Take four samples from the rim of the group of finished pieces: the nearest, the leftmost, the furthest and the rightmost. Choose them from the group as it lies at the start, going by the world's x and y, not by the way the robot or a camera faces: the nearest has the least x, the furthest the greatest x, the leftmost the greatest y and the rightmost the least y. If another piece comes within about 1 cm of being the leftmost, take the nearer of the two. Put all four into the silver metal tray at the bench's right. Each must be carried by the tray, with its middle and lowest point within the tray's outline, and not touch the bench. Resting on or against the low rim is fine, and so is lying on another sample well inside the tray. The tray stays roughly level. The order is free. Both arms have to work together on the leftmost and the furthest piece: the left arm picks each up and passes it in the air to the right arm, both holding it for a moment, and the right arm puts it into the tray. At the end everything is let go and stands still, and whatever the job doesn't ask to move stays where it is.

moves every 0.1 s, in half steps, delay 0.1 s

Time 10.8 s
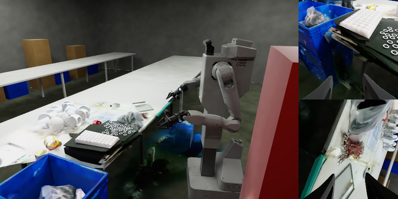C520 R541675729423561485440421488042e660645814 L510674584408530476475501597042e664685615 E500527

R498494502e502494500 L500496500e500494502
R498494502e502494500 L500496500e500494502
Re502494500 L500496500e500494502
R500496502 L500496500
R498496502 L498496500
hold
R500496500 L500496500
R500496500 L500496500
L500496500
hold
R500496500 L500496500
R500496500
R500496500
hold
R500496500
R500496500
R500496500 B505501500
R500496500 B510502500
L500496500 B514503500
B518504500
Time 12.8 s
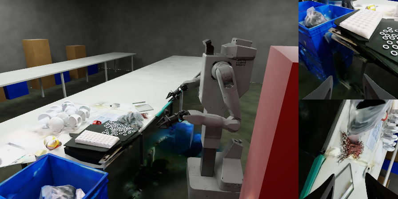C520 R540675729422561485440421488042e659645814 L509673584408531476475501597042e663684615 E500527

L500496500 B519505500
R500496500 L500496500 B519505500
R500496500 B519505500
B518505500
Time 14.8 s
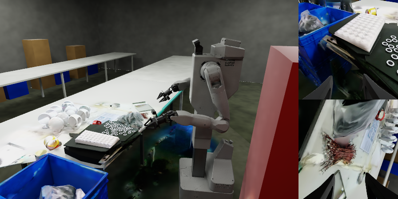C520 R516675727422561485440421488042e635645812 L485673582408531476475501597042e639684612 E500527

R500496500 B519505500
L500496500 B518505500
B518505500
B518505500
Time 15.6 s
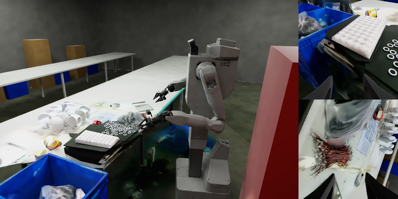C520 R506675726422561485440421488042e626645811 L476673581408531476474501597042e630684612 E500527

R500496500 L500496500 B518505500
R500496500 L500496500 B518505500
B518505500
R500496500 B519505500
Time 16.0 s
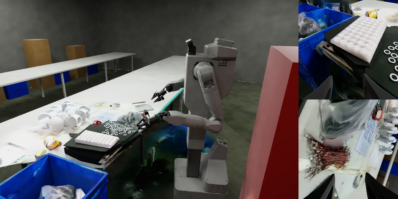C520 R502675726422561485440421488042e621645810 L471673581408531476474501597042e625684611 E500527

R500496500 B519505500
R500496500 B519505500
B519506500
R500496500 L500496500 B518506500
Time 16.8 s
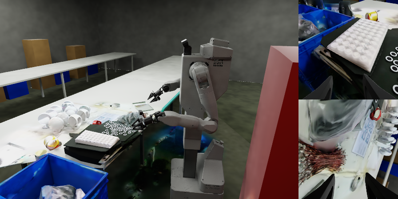C520 R492675725422561485440421488042e611645809 L461673579408531476474501597042e615684610 E500527

R500496500 B519505500
B519505500
R500496500 B518505500
L500496500 B518506500
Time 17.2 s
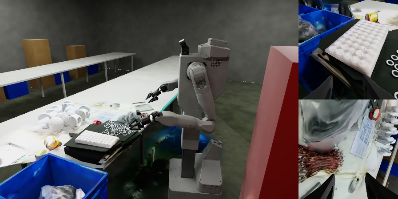C520 R487675724422561485440421488042e607645809 L457673579408531476474501597042e610684610 E500527

R500496498 B518506500
R500496500 B519506500
R498496500 B519505500
B519505500
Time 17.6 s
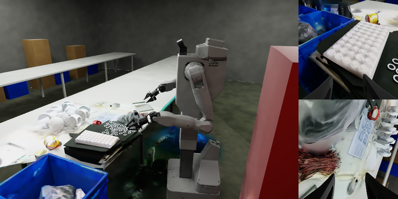C520 R482675723422561485440421488042e602645808 L452673578408531476474501597042e606684609 E500527

B519505500
R500496500 B518505500
R500496500 L500496500 B514504500
B509503500
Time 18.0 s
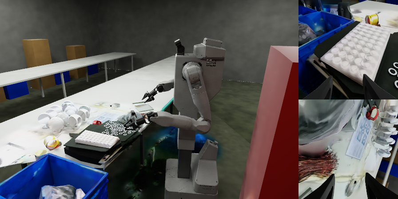C520 R478675723422561485440421488042e597645808 L447673578408531476474501597042e601684609 E500527

B504502500
hold
R500496500
R500496500 L500496500
E461666
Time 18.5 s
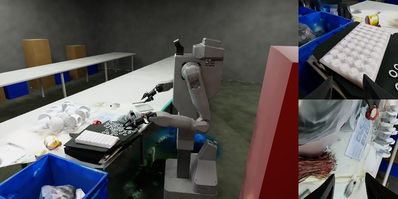C520 R476675723422561485440421488042e596645808 L446673578408531476474501597042e599684609 E499531

R500496500 E461666
R500496500 E481619
L500496500 E499545
R500496500 L500496500 E500506
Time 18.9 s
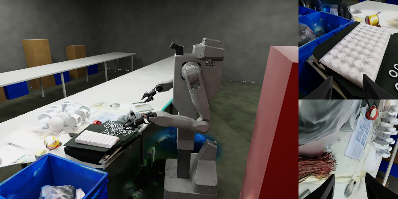C520 R476675723422561485440421488042e596645808 L446673578408531476474501597042e599684609 E492559

R500496500
hold
R499496496500498500500 L500496500
R498494492
R495490472501496498500
R493490458503494497500
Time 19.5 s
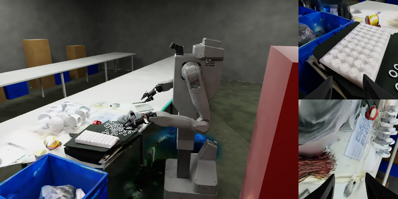C520 R476675722423562485439422487042e594645807 L446673578408531476474501597042e599684609 E492560

R483478428507486496500
R478474409511480493500e420556447
R470468382515470488500e384560432
R467466378513468488500e376552430
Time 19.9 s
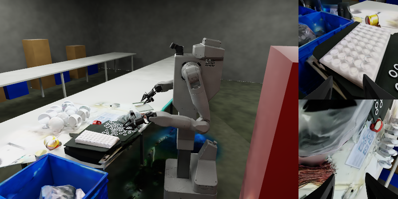C520 R476674710429568482436427477042e584652802 L446673578408531476475501597042e599684609 E492560

R474472401515472488500e389532441 L500496500
R473472406517470487500e385524440
R475472422514474492500e402514450
R474474418516470490500e398510442 L499496498
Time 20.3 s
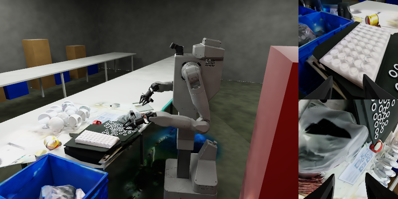C520 R473673693440577477435437459042e567659792 L446673578408531476475501597042e599684609 E492560

R479480437512476493500
R475478424514472490500 L500496500
R483486405522462480500
R479488392527454476500e360474411
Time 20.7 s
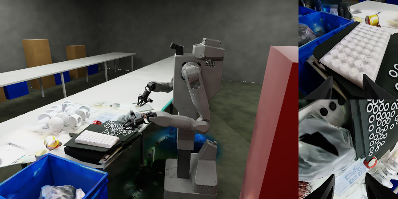C520 R470672680452585477439449439042e549660781 L445673578408531476475501597042e599684608 E492560

R469474376523450479500e349460400
R470480373529448476500e345444393
R469484368533446475500e341430377 L500496500
R469492353534442472500e344420360 L500496500
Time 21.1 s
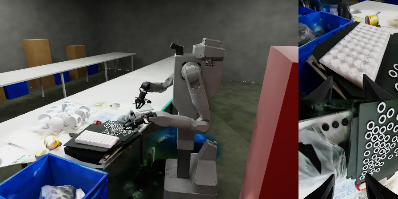C520 R467672663471593480451467419042e529656767 L445673578408531476475501597042e599684608 E492560

R468496341534440472500e350410342
R466506341533442475500e365408335
R468520341531446475500e382408329 L500496500
R473538360527454478500e407416347
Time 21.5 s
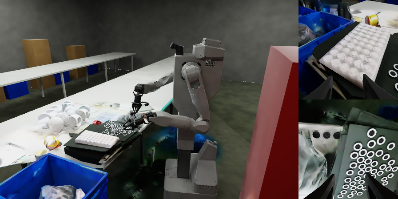C520 R464675644489599489471486405042e510647748 L445673578408531476475501597042e599684608 E492560

R478552378523462484500e428426364
R482560410516472490500e450440399 L498496501
R486560442509484494500e467456432 L500496500
R490544478504494499500 L500496500
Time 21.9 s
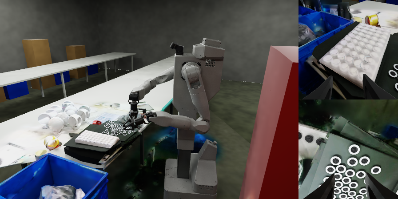C520 R461687626499600500490500400042e499637730 L445673578408531476475501597042e599684608 E492560

R493532498
R497534505e494484500 L500496500
R502532501e490480501
R501516504 L500496500
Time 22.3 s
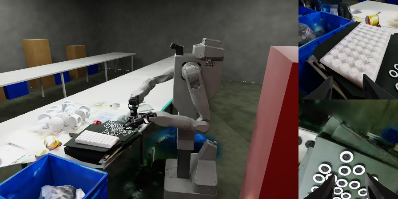C520 R462695624500600500493500400042e498635726 L446673578408531475474501597042e599684608 E492560

R489498499 L500496500
R493494498
L500496500
hold
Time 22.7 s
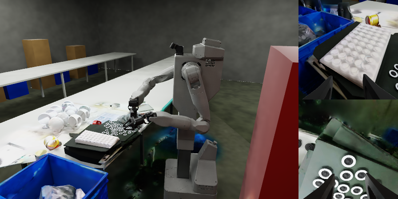C520 R461697624500600500493500400042e497634727 L446673578408531475474501597042e599684608 E492560

hold
hold
L500496500
hold
L498496501
L500496500
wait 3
L498496501
R499502502
R499506502
R499516502
R499522502
R501532504
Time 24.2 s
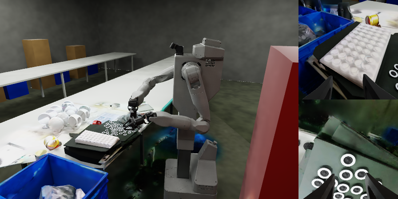C520 R460698624500600500492500400042e497635727 L446673578408531475474501597042e599684608 E492560

R504536501
R504534501 L500496500
R502530499
R503520497
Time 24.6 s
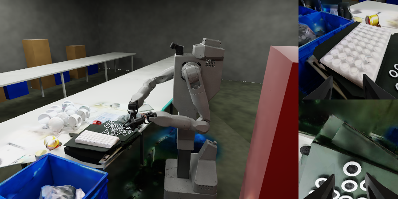C520 R460705626500600500491500400042e499637727 L446673578408531475474501597042e599684608 E492560

R503516497
R505510497 L500496500
R503506497e511512493
R503502497e509512494
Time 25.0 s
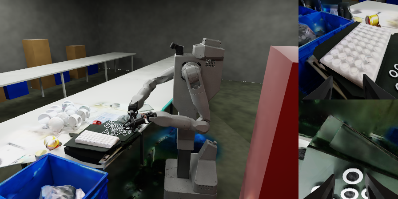C520 R460708626500600500491500400042e499638726 L446673578408531475474501597042e599684608 E492560

R507502496
R503498497
R503498497
R503498497
R502498499 L500496500
R502496499
hold
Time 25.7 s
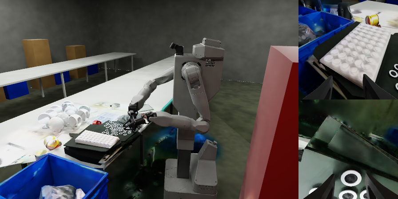C520 R460709625500600500492500400042e501640725 L446673578408531475474501597042e599684608 E492560

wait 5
R500498500502500499477
R500498500502500499477
R499496496500500500489
R499496498500500500495
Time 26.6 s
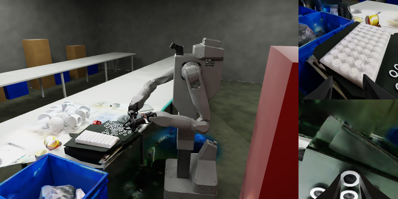C520 R460709625500600501492501400024e501640725 L446673578408531475474501597042e599684608 E492560

R500496500500500500495
R499496502500500500495
R499496502500500500505
R499496502
R500494500 L500496500
R500492500
R498484501
R498476501
R501456502
R499436502
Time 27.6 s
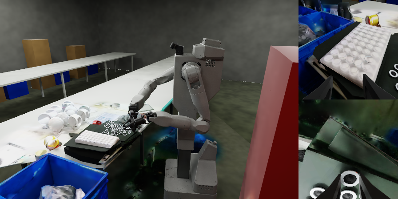C520 R461708625501600501493501400024e500639725 L446673578408531475474501597042e599684608 E492560

R494410516499506502500
R492396533501508502500
R494392562500510500500e470430572
R495394582501512502500e470418591
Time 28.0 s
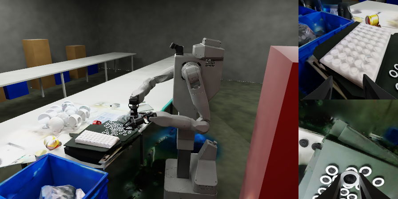C520 R463691628501600500490501400024e497634731 L446673578408531475474501597042e599684608 E492560

R491404614501516504500 L500496500
R492422633501520504500
R499450645500522500500e516434639
R507470659504524499500e526430646 L500496500
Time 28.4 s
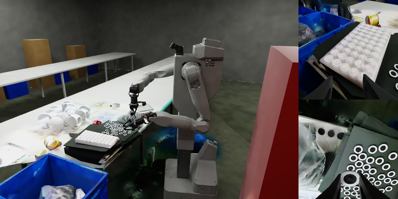C520 R462674646500600499480499402024e495622750 L446673578408531475474501597042e599684608 E492560

R505474668502528501500e543434652
R500468678501532502500e560444656
R505480689501536502500e580452659
R510490700500538500500e597458663
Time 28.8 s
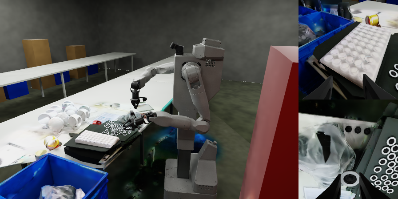C520 R463671670500600501468501405024e501614772 L446673578408531475474501597042e599684608 E492560

R513500712500542500500e614464662
R516506723500544500500e630466662
R517510734500548500500e644468658
R519514743502552499500e657470653
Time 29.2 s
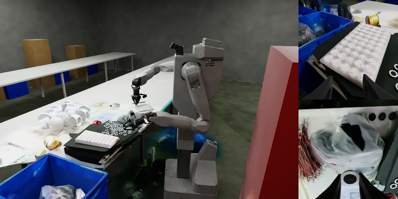C520 R463671693500600500454500411024e513610790 L446673578408531475474501597042e599684608 E492560

R520520753502554499500e669470645 L500496500
R523526759502556499500e677472635
R527534764502558499500e682474625
R526536770502558499500e683472613
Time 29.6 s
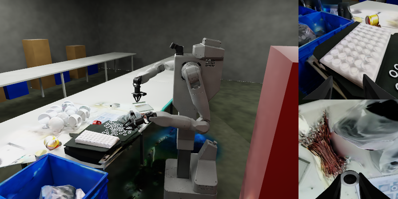C520 R464674719500600501438501422024e529608806 L446673578408531475474501597042e599684608 E492560

R529542772502558499500e680472599
R529548774501556498500e672470585
R529554772501554498500e660472571
R531556763502552499500e643474557
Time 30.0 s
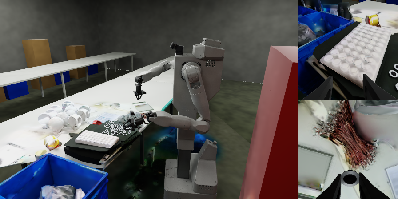C520 R466680748500600500422500437024e548606817 L446673578408531475474501597042e599684608 E492560

R530560746502546499500e623478542 L500496500
R531562724501540498500e595482529
R529564687503530495500
R519556642501522498500
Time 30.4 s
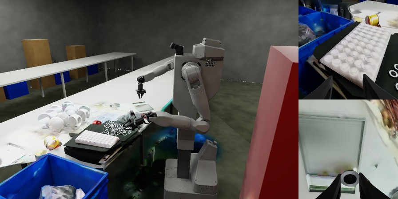C520 R469690791500600501408500460024e566603824 L446673578408531476474501597042e599684608 E492560

R509556603500514500500 L500496500
R511560592499512498500
R510562576499510498500
R508562558499508498500
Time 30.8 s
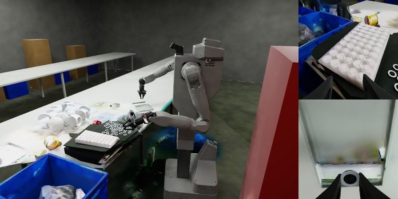C520 R472702814500600501405500470024e571604825 L445673579408531476475501597042e599684608 E492560

R505560534
R500558516
R499550504
R499544498
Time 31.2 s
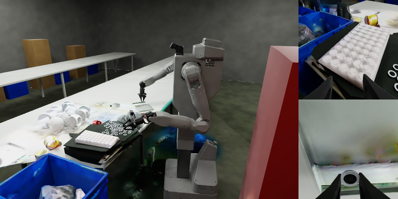C520 R473714821501600500404501473024e569608823 L445673579408531476475501597042e599684608 E492560

R500534500e494522491
R502528499e498520492
R507524496
R508516498
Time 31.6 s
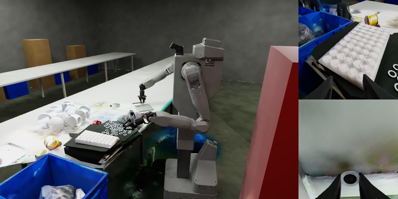C520 R472721821501600499404501473024e567612822 L445673579408531476475501597042e599684608 E492560

hold
hold
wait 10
L500496500
R500496500500502500518
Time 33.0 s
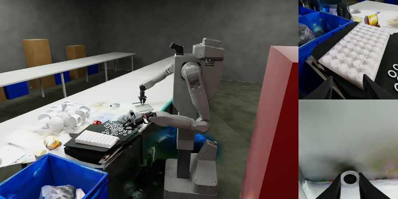C520 R473723821501600500404501473024e567613821 L445673579408531476475501597042e599684608 E492560

R500496500500502500518
R502498499500500500511
hold
hold
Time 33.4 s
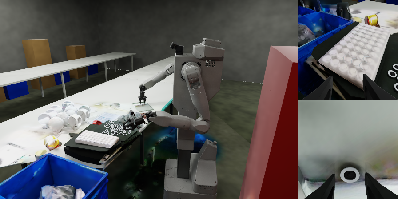C520 R473723821501600500404501473041e567613822 L445673579408531476475501597042e599684608 E492560

hold
R500496500 L500496500
R500494500 L501496502
R500488500 L498496509497504497500
R500480500 L498496515495508495500
R497460497 L497494526490518492500
R494442493 L497492528484524488500e503486418
R484414486 L499494525479528485500e500478392
